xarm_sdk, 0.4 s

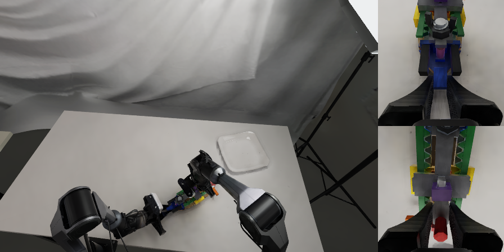R 287 -76 87, 6 -4 -100, 77 64 2, 21. L 190 55 30, 48 -64 -60, -80 -60 0, 18. Camera -70 -37 919, 64 3 -77, 9 -100 3
right.set_servo_cartesian([287.2, -76.3, 87.2, 178.7, 3.8, 129.5])
right.set_gripper_position(180)
left.set_servo_cartesian([189.5, 54.7, 29.6, 179.8, -53.3, -53.2])
left.set_gripper_position(154)

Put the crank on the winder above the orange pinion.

right.set_servo_cartesian([287.0, -77.3, 85.4, 178.9, 3.8, 129.8])
right.set_gripper_position(356)
left.set_servo_cartesian([189.5, 54.6, 29.6, 180.1, -53.3, -53.5])
left.set_gripper_position(30)
